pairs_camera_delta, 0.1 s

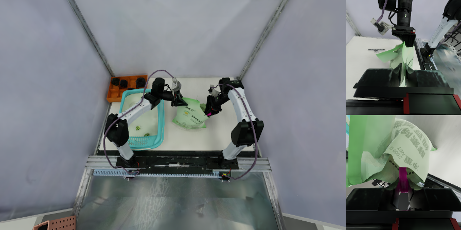R 208 -5 848, -54 43 72, 84 26 47, 20. L 80 -74 829, 99 15 4, -10 79 -61, 10. Camera 970, -3 -49 -87

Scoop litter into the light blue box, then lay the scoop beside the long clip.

R: position x=-6 y=-14 z=+8 rotation rx=+1.1 ry=-0.3 rz=+2.3 grip=-20 | L: position x=+5 y=-1 z=+2 rotation rx=+1.5 ry=-0.6 rz=-0.2 grip=-10
